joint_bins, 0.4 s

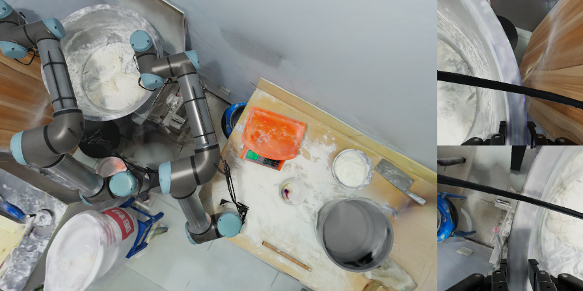R joints 126 -48 40 -82 -89 26, 549 292 276, 0 2 -100, -16 99 2, 30. L joints 127 -61 59 -89 -83 28, 458 823 289, -7 9 -99, -16 98 10, 28. Camera 232 -125 1458, 8 3 -100, 35 -94 0

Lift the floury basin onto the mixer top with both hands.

128 129 128 129 128 128 0 128 128 129 127 128 128 1
